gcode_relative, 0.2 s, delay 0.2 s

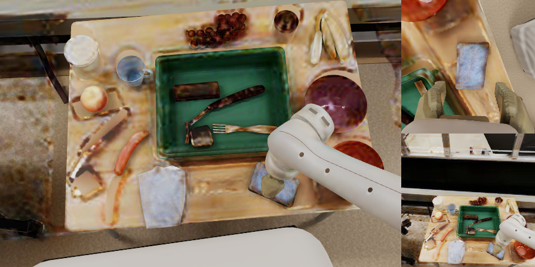R 389 -226 84, 1 0 -100, -87 49 -1, 93. Camera 134 -12 1250, 31 -4 -95, -13 -99 0

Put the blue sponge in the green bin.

G91 G1 X-0.6 Y-0.3 Z-3.9 A0.0 B0.0 C0.0 S93.3
